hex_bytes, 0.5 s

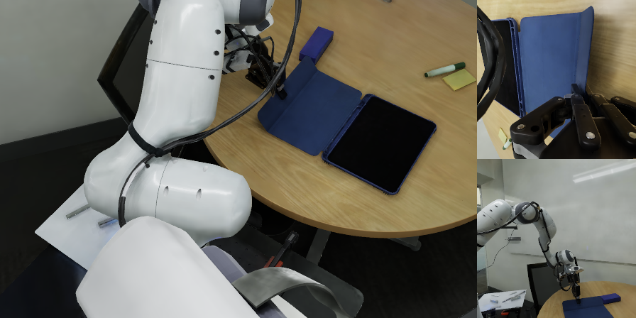R 102 1110 1009, 55 77 -33, -64 64 42, 9. Camera 1120, 0 81 59, 100 0 0

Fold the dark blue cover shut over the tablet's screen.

7F36B371A6B280680BFFF
